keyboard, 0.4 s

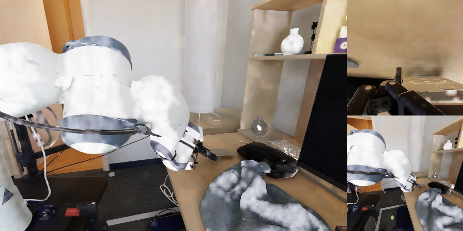R 185 446 763, 70 62 36, -47 1 88, 74. Camera 471, 0 30 95, 100 0 0

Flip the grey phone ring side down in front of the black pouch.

> f1 x41
